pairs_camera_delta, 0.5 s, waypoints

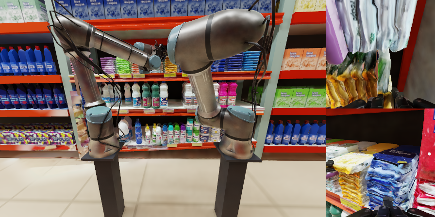R 253 -441 901, -41 13 90, 90 -12 42, 0. L 33 -452 979, 63 -23 74, -2 -96 -28, 14. Camera -49, -2 -97 -25

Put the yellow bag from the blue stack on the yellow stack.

R: position x=+0 y=+0 z=+0 grip=+1 | L: position x=+0 y=+3 z=+11 rotation rx=+0.0 ry=+0.5 rz=+0.2 grip=+22
